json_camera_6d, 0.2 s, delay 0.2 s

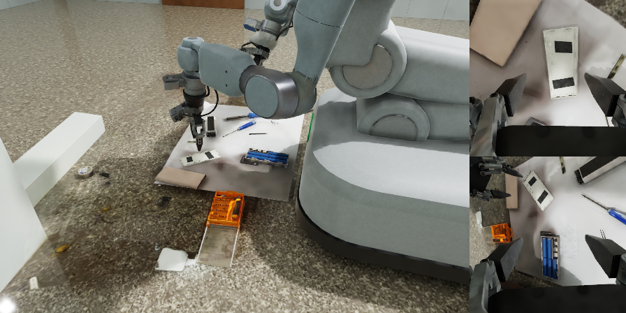R 45 -225 1158, -34 93 12, 18 -6 98, 80. L -126 -46 1093, -4 79 61, -31 -59 74, 73. Camera 664, 0 -82 -57
{"right": {"position": [0.045, -0.225, 1.158], "rotation": [-0.923, -0.355, 0.149, 0.181, -0.061, 0.982], "gripper": 0.080}, "left": {"position": [-0.126, -0.046, 1.093], "rotation": [-0.949, 0.162, -0.270, -0.312, -0.591, 0.743], "gripper": 0.073}}

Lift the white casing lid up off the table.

{"right": {"position": [0.044, -0.220, 1.155], "rotation": [-0.931, -0.318, 0.179, 0.200, -0.034, 0.979], "gripper": 0.080}, "left": {"position": [-0.128, -0.048, 1.110], "rotation": [-0.932, 0.232, -0.277, -0.361, -0.550, 0.753], "gripper": 0.073}}
